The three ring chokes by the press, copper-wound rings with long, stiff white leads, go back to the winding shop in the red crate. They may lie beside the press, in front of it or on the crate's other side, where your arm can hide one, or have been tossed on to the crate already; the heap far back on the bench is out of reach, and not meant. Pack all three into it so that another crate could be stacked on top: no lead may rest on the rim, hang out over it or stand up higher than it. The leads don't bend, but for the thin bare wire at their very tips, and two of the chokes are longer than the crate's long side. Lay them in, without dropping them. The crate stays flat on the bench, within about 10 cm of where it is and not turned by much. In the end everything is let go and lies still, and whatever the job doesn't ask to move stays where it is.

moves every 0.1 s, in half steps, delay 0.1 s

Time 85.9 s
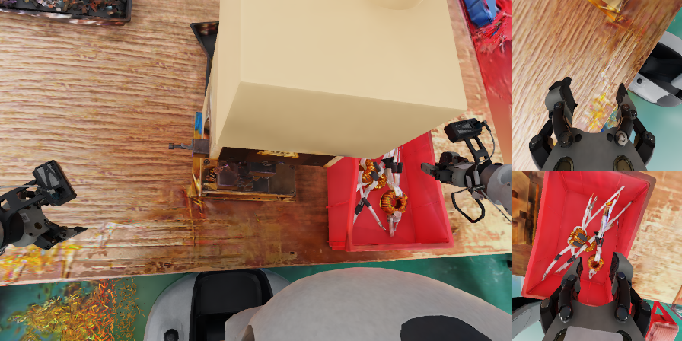C569 R651667312490586550596496526050e684567222 L450678279549581533558498418074e424557219

hold
hold
hold
hold
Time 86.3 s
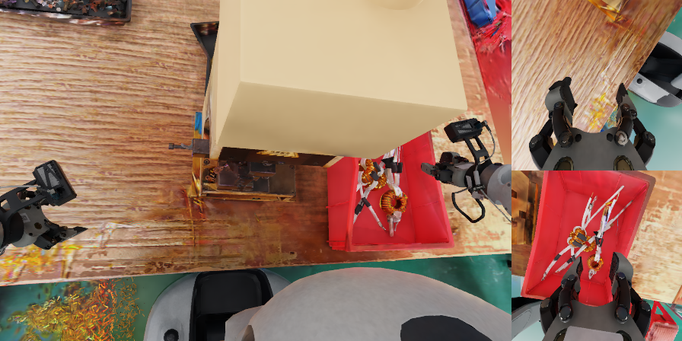C569 R651667312490586550596496526050e684567222 L450678279549581533558498418074e424557219

hold
hold
hold
hold
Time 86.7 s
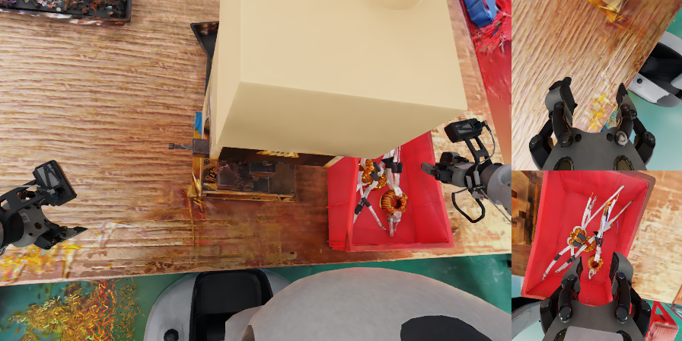C569 R652667312490586550596496526050e684567222 L450678279549581533558498418074e424557219

hold
hold
hold
hold
